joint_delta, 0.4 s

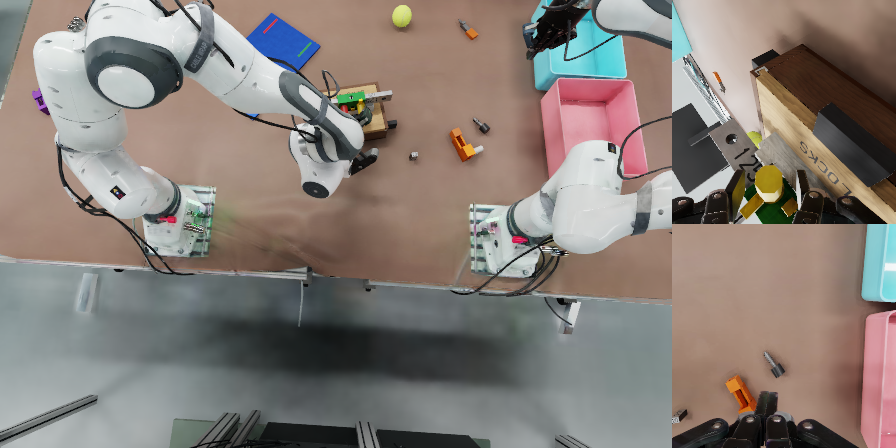R joints 75 -50 -54 -140 -39 102 43, 397 -465 292, 0 0 -100, 0 -100 0, 1. L joints -42 28 -34 -129 114 116 -24, 305 -38 114, 85 -33 -42, -15 61 -78, 44. Camera -246 9 1035, 22 1 -98, 6 -100 0

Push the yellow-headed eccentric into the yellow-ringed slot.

R500500500500500500500499 L501493501496499503500501
